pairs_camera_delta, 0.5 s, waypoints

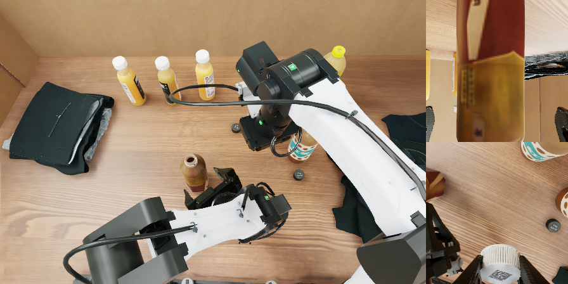R 106 -2 588, -3 35 94, 93 -33 15, 28. L -27 100 665, -52 -39 76, -78 57 -24, 91. Camera 752, -6 -44 -89

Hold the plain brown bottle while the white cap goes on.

R: position x=+0 y=-1 z=-3 rotation rx=+0.6 ry=-0.1 rz=-0.3 grip=-7 | L: position x=+4 y=-3 z=+0 rotation rx=+0.4 ry=-0.5 rz=+0.5 grip=+1
